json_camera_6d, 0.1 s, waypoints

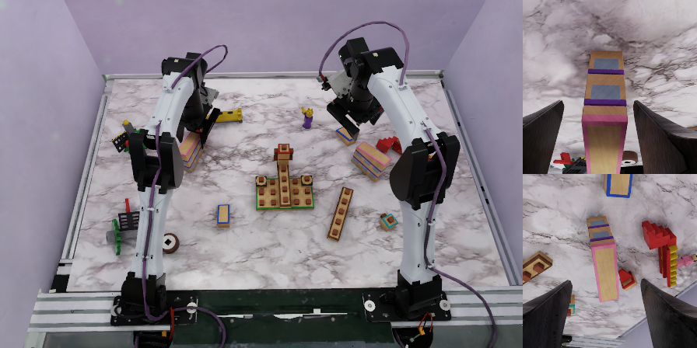R 265 -123 987, 6 31 95, 77 -62 15, 65. L -199 -98 1080, -1 48 88, 95 29 -15, 65. Camera 944, 0 -50 -87
{"right": {"position": [0.265, -0.123, 0.987], "rotation": [-0.636, -0.720, 0.278, 0.769, -0.620, 0.155], "gripper": 0.065}, "left": {"position": [-0.199, -0.098, 1.080], "rotation": [0.326, -0.826, 0.459, 0.945, 0.291, -0.148], "gripper": 0.065}}

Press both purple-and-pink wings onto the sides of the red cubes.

{"right": {"position": [0.280, -0.104, 1.005], "rotation": [-0.647, -0.665, 0.374, 0.763, -0.568, 0.308], "gripper": 0.065}, "left": {"position": [-0.197, -0.092, 1.074], "rotation": [0.336, -0.812, 0.477, 0.942, 0.293, -0.166], "gripper": 0.065}}
